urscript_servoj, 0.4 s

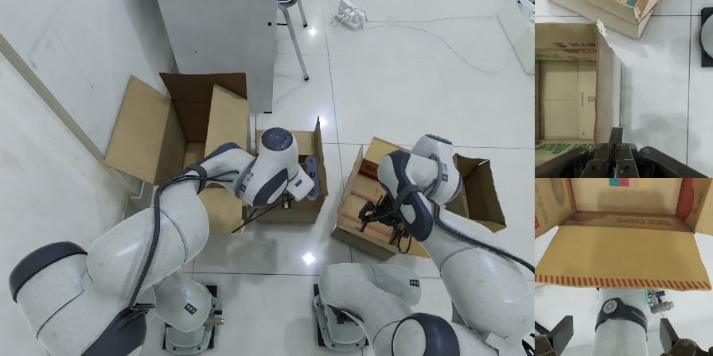R joints -3 -42 -24 -158 -10 87 12, 160 -342 255, -44 22 -87, -44 -90 -1, 88. L joints -34 -28 -13 -147 -12 127 51, 278 -68 289, 3 -14 -99, -100 0 -3, 1. Camera -116 20 1165, 47 -3 -88, -2 -100 2
servoj([-0.0472, -0.7395, -0.4163, -2.7544, -0.1817, 1.5260, 0.2031]) # right
rq_move(0) # right
servoj([-0.5926, -0.4801, -0.2320, -2.5698, -0.2138, 2.2091, 0.8894]) # left
rq_move(253) # left

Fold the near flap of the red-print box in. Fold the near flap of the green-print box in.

servoj([-0.0729, -0.7331, -0.4267, -2.8710, -0.2070, 1.6313, 0.2074]) # right
servoj([-0.5981, -0.3895, -0.2442, -2.6227, -0.2173, 2.3498, 0.8909]) # left
rq_move(254) # left
